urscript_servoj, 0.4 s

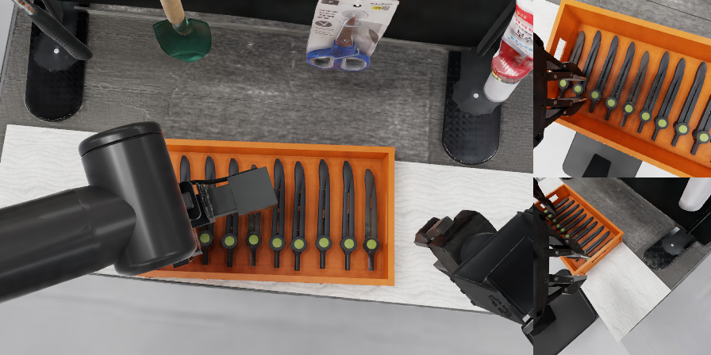R joints -30 -54 56 -105 -142 4 -63, 406 -210 125, 17 19 -97, -65 -72 -25, 31. L joints -62 20 -95 -77 53 69 -9, 405 102 28, 0 0 -100, -92 -38 0, 30. Camera 298 -21 950, 21 2 -98, 9 -100 0
servoj([-0.5164, -0.9480, 0.9857, -1.8375, -2.4757, 0.0643, -1.0939]) # right
rq_move(182) # right
servoj([-1.0753, 0.3437, -1.6646, -1.3361, 0.9284, 1.2048, -0.1646]) # left
rq_move(183) # left

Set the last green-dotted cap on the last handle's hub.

rq_move(181) # right
servoj([-1.1077, 0.3774, -1.6330, -1.4192, 0.9777, 1.2702, -0.1305]) # left
rq_move(182) # left
